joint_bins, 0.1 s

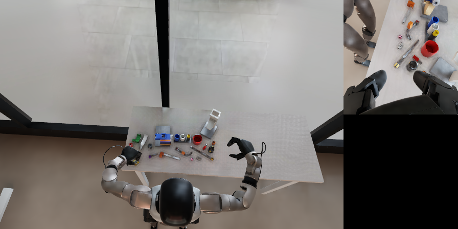R joints -10 -57 -14 21 -2 -16 38, 289 -282 190, 0 64 -77, 97 19 16, 42, tips -13 58 129, -14 108 127, -47 42 59. L joints -31 65 -68 36 22 -31 25, 242 250 23, -16 -12 -98, 76 -65 -4, 17, tips 5 72 123, 6 95 129, 45 42 56. Camera -99 14 1254, 48 3 -88, 6 -100 1

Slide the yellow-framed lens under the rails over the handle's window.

128 128 128 128 128 128 128 105 128 128 128 128 128 128 128 128 128 130 143 135 92 112 160 116 0 128 128 128 128 128 128 128 128 128
